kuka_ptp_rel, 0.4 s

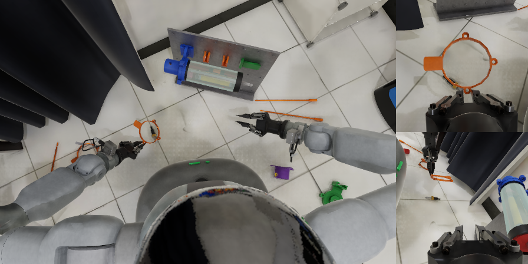R joints 18 17 -105 106 11 25 9, 348 -151 295, 37 80 -47, 85 -9 53, 23. L joints 60 -18 28 -100 -57 7 4, 296 254 135, 39 -45 -81, -58 -80 17, 14. Camera 123 19 1268, 18 -1 -98, -6 -100 0

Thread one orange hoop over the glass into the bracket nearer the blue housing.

R: PTP_REL {A1 6.07, A2 1.29, A3 8.56, A4 4.01, A5 -14.56, A6 -1.27, A7 -18.39}
R: GRIP(22.3)
L: PTP_REL {A1 -2.18, A2 -6.51, A3 -3.06, A4 6.24, A5 18.18, A6 -14.92, A7 18.52}
L: GRIP(0.0)
